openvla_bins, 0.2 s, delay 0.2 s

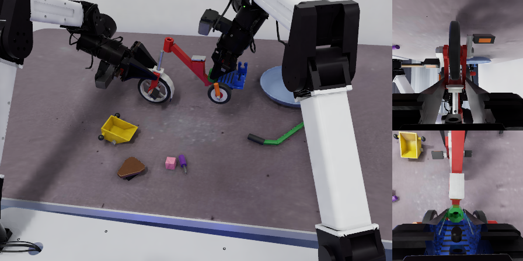R 45 -138 809, -43 60 67, 23 -65 73, 24. L -103 -147 841, 90 42 13, 20 -65 73, 35. Camera 550, -1 -75 -66

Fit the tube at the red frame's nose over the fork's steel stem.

127 129 128 129 128 127 30 128 128 128 128 128 128 59
